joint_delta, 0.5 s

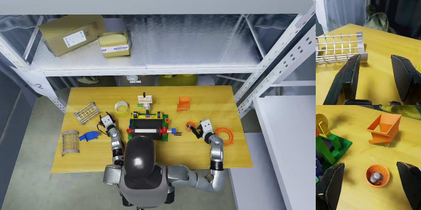R joints 2 -60 -39 -18 49 47 44, 280 -277 183, 77 41 -49, 45 -89 -4, 62. L joints -28 3 19 8 1 9 20, 381 285 86, 84 53 -12, 53 -85 -1, 38. Camera -82 -38 1116, 46 -2 -89, 0 -100 2

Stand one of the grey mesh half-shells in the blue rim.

R510495502502492501503501 L428488543574499545582501
